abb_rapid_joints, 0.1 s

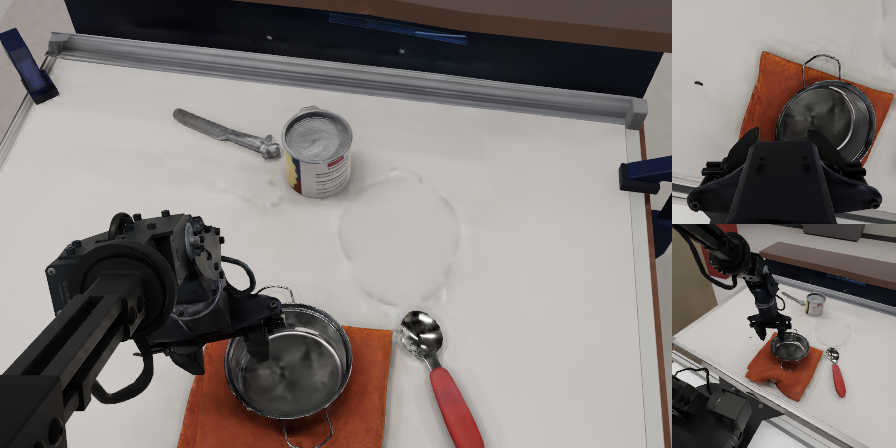R joints 8 -8 48 -7 47 -7, 213 13 67, 6 -11 -99, 31 -94 12, 39. Camera -21 -105 596, 56 9 -83, 15 -99 0
MoveAbsJ [8.3,-8.3,47.8,-6.8,46.8,-6.9], vmax, fine, tool0;
g_MoveTo 39.2;

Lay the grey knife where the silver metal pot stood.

MoveAbsJ [8.1,-4.5,38.0,-5.0,52.4,-13.9], vmax, fine, tool0;
g_MoveTo 42.5;
